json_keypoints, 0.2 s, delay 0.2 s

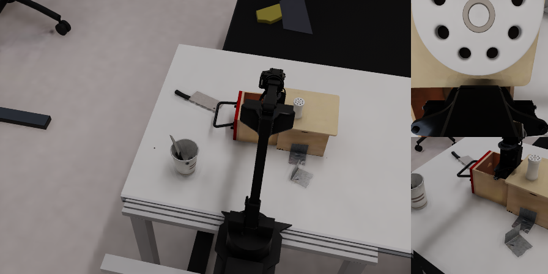R 363 3 71, -3 0 -100, -100 0 3, 31. Camera -529 -17 1118, 60 13 -79, 21 -98 -1
{"arm": {"points": [366.2, 2.4, 191.3, 388.3, 3.0, 70.6, 337.4, 3.0, 72.1]}}

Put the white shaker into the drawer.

{"arm": {"points": [367.1, 11.0, 251.9, 402.3, -7.2, 133.0, 330.0, -7.1, 133.6]}}
